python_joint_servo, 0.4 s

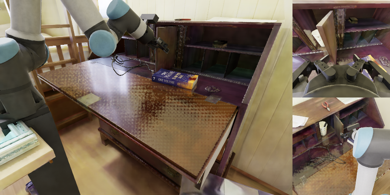R joints -221 -72 133 -201 -64 -20, 580 -178 130, 81 -11 -58, -14 -99 0, 85. Camera -31 -644 271, 65 60 -47, 68 -74 0
arm.servo_j([-3.851, -1.250, 2.320, -3.506, -1.112, -0.355])
arm.gripper.move(0.085)

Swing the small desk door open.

arm.servo_j([-3.959, -1.449, 2.428, -3.390, -1.034, -0.434])
